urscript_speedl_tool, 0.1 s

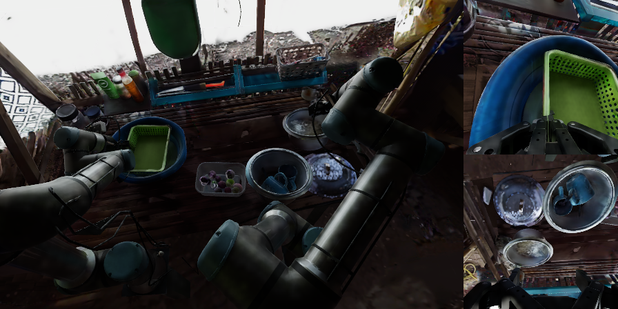R 303 623 568, -3 89 46, -100 0 -8, 88. L -474 909 630, 26 86 43, 95 -32 5, 4. Camera 1037, -1 83 55, 100 2 0

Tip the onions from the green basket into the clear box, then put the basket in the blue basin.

speedl(in_tool([0.000, 0.000, 0.000, 0.00, 0.00, 0.00]), a=5) # right
rq_move(0) # right
speedl(in_tool([0.000, 0.000, 0.000, 0.00, 0.00, 0.00]), a=5) # left
rq_move(175) # left
